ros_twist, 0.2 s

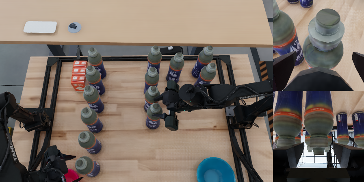R 8 -64 217, 9 82 -56, -99 11 0, 63. L -214 236 187, 32 -67 -67, -90 -43 1, 76. Camera -293 4 1018, 42 1 -91, -1 -100 -1

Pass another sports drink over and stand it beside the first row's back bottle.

right_twist: {linear: {x: 0.001, y: 0.001, z: -0.006}, angular: {x: 0.00, y: 0.00, z: 0.00}}
right_gripper: {position: 0.022}
left_twist: {linear: {x: -0.019, y: 0.037, z: 0.038}, angular: {x: -0.03, y: 0.02, z: -0.03}}
left_gripper: {position: 0.077}
